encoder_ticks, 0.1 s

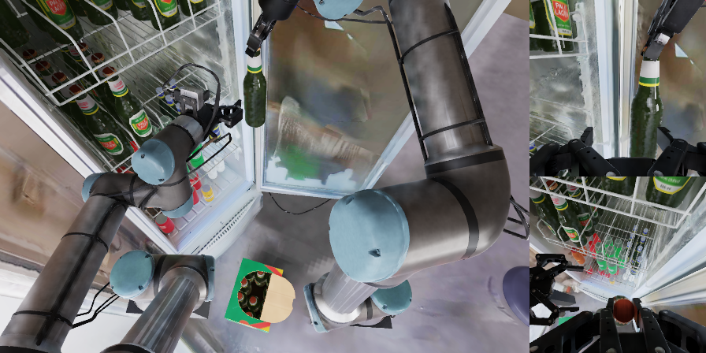R joints 105 -83 60 -81 -69 127, 488 47 1271, 13 40 -91, 95 -32 0, 29. L joints -88 -56 -141 -3 71 -174, 417 121 1167, 90 -29 -31, -31 -95 0, 88. Camera -128 -7 1695, 51 1 -86, 5 -100 2
3248,1104,2733,1124,1258,3490,29,1051,1416,448,2018,2852,74,88

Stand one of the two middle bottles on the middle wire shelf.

3253,1112,2706,1130,1255,3507,0,1051,1416,448,2018,2852,74,88
